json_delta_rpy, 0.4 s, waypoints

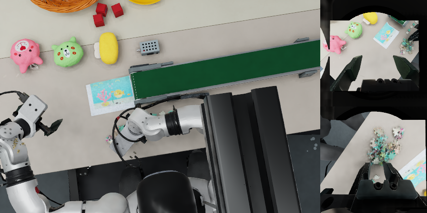R 215 62 25, -3 13 -99, 76 64 6, 29. L 300 279 155, 40 -49 -77, -77 -64 1, 76. Camera 89 7 1240, 15 -3 -99, -18 -98 0

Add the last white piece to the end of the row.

{"right": {"position": {"x": 0.2, "y": -1.7, "z": -5.6}, "rotation": {"roll": -0.3, "pitch": 0.2, "yaw": -0.2}}, "left": {"position": {"x": -0.1, "y": 0.1, "z": -0.1}, "rotation": {"roll": 0.0, "pitch": 0.1, "yaw": 0.1}}}
